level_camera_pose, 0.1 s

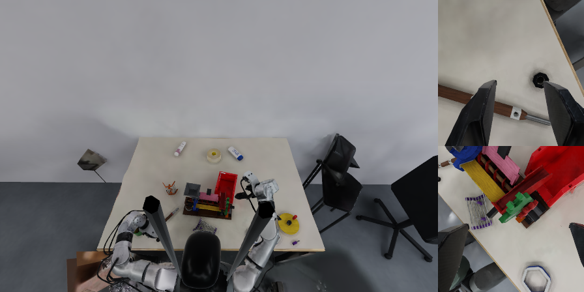R 118 798 390, -59 78 21, 68 35 64, 82. L -306 997 265, 40 91 -10, -45 11 -89, 41. Camera 1061, 1 76 65, 100 -1 0
R530700348441578521568535564082 L424749316540591490455511411041

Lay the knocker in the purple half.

L421751315536592488454507412043
